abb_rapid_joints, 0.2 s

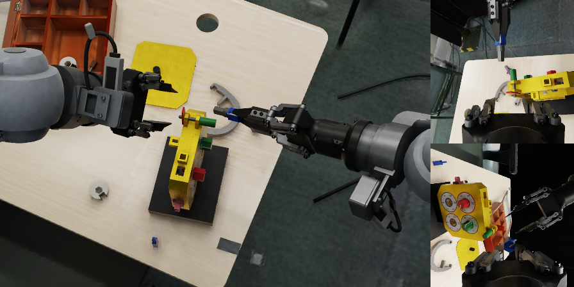R joints 11 50 -56 99 -20 27 -18, 452 141 265, 5 92 -38, -2 38 92, 18. L joints -109 -28 159 -127 -47 15 14, 435 252 236, 50 -31 -80, -86 -16 -48, 48. Camera 108 33 1015, 35 15 -92, 40 -92 0
T_ROB_R: MoveAbsJ [11.4,50.4,-56.3,99.4,-20.2,27.0,-18.3], vmax, fine, tool0;
T_ROB_R: g_MoveTo 18.4;
T_ROB_L: MoveAbsJ [-108.9,-28.1,159.5,-126.9,-47.2,14.5,14.5], vmax, fine, tool0;
T_ROB_L: g_MoveTo 47.7;

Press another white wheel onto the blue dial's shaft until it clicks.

T_ROB_R: MoveAbsJ [9.4,49.4,-56.5,99.3,-25.7,28.1,-13.5], vmax, fine, tool0;
T_ROB_R: g_MoveTo 0.0;
T_ROB_L: MoveAbsJ [-107.6,-27.8,158.5,-126.9,-45.1,16.4,16.8], vmax, fine, tool0;
T_ROB_L: g_MoveTo 48.5;
